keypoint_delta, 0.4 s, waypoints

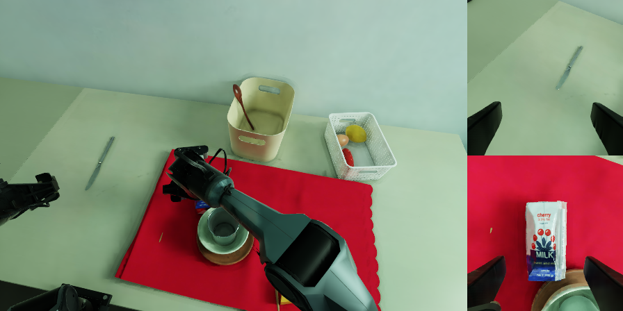R -83 613 336, 1 95 30, 100 -3 7, 85. L -428 476 266, -29 67 68, 92 -1 39, 99. Camera 694, 0 80 60, 100 0 0

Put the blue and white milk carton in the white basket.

R498542513495500500504500501 L501501499503498504495498500
